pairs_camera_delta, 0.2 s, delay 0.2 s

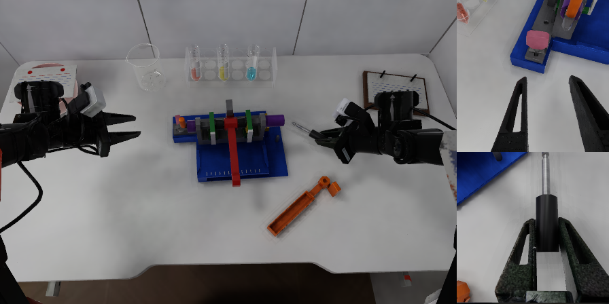R 223 -34 761, -63 -8 77, 55 -74 38, 17. L -204 -53 680, 86 -14 50, 39 81 -44, 34. Camera 696, 0 -46 -89

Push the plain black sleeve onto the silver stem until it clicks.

R: position x=-19 y=+12 z=-24 rotation rx=+0.9 ry=-3.8 rz=-6.4 grip=-14 | L: position x=-52 y=+6 z=+14 rotation rx=-0.6 ry=-3.7 rz=-4.5 grip=+1
